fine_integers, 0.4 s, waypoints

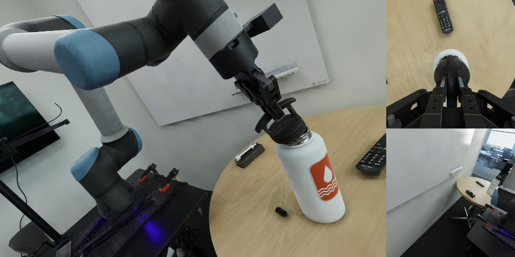R 582 264 298, 12 17 -98, 81 -59 0, 16. Camera 771 -50 455, -79 54 -31, 61 63 -48
58165,26381,29777,-27039,-13793,-2797,1616

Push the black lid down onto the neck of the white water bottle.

58866,27165,28991,-27059,-13740,-2744,0
